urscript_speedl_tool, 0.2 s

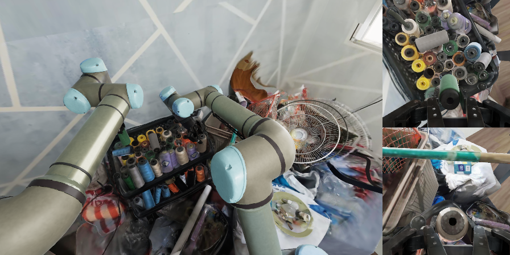R 27 749 635, 48 87 -13, -26 0 -97, 49. L -341 603 580, -1 100 1, 0 1 -100, 36. Camera 905, -2 72 69, 100 3 0

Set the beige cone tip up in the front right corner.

speedl(in_tool([-0.033, -0.001, 0.049, 0.00, 0.00, 0.00]), a=5) # right
rq_move(231) # right
speedl(in_tool([0.000, 0.000, 0.000, 0.00, 0.00, 0.00]), a=5) # left
rq_move(254) # left
